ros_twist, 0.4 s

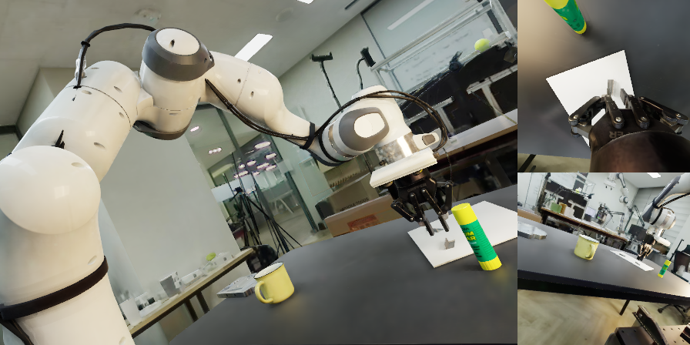R 667 -164 48, -1 0 -100, -16 99 0, 28. Camera -86 -463 286, 72 69 7, 64 -63 -44

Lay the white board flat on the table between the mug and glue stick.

twist: {linear: {x: 0.000, y: -0.001, z: -0.069}, angular: {x: 0.00, y: 0.00, z: 0.00}}
gripper: {position: 0.028}
